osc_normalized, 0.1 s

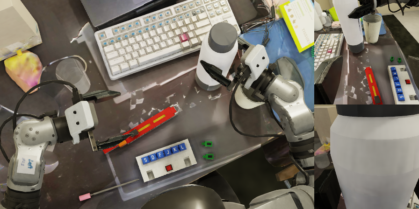R 338 -179 190, 82 57 -10, 57 -82 -4, 72. L 259 52 224, 0 -96 -29, -100 1 -2, 79. Camera 108 26 984, 19 -6 -98, -30 -95 0

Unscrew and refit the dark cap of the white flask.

[-0.043, 0.045, -0.003, 0.004, 0.003, 0.118, -0.51, 0.002, -0.059, 0.043, -0.011, 0.007, -0.039, -0.99]
